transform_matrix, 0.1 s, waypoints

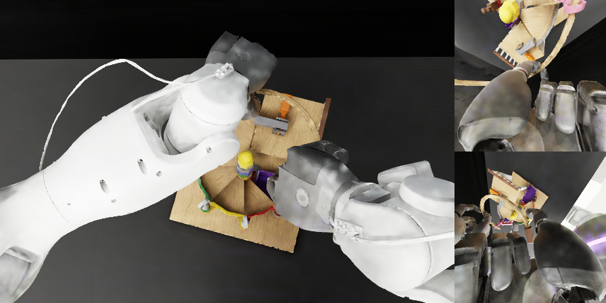R 359 -77 360, 36 -22 -91, -51 -86 0, 31, tips -50 -75 196, -47 -114 197, -26 -77 96, -8 -80 90, 10 -86 79. L 514 -8 271, 3 -9 -100, 100 -9 4, 6, tips -42 88 188, -41 100 188, -25 79 99, -6 81 93, 14 87 84. Camera 260 33 1030, 20 0 -98, 2 -100 0
right matrix: 0.782 -0.508 0.363 0.359 -0.459 -0.862 -0.217 -0.077 0.423 0.004 -0.906 0.360; gripper: 0.031; thumb: -0.050 -0.075 0.196; index: -0.047 -0.114 0.197; middle: -0.026 -0.077 0.096; ring: -0.008 -0.080 0.090; little: 0.010 -0.086 0.079
left matrix: 0.091 0.995 0.028 0.514 0.992 -0.088 -0.086 -0.008 -0.083 0.036 -0.996 0.271; gripper: 0.006; thumb: -0.042 0.088 0.188; index: -0.041 0.100 0.188; middle: -0.025 0.079 0.099; ring: -0.006 0.081 0.093; little: 0.014 0.087 0.084

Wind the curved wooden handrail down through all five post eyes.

right matrix: 0.783 -0.506 0.362 0.363 -0.456 -0.862 -0.221 -0.080 0.424 0.008 -0.906 0.352; gripper: 0.029; index: -0.046 -0.114 0.196
left matrix: 0.093 0.995 0.028 0.515 0.992 -0.091 -0.084 -0.009 -0.081 0.036 -0.996 0.271; gripper: 0.000; thumb: -0.042 0.087 0.189
